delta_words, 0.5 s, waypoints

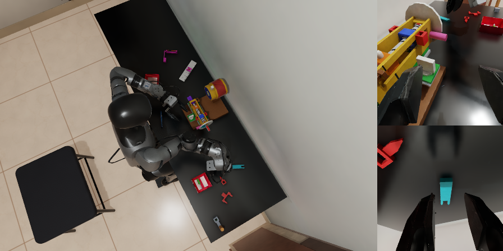R 197 1206 137, 35 94 3, -3 -2 100, 31. L -36 1146 384, 72 30 -62, -65 0 -76, 60. Camera 1257, 0 96 28, 100 0 0

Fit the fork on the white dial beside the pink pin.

R right 7 up 4 tipright 1 open 1 L right 0 tipaway 0 open 1
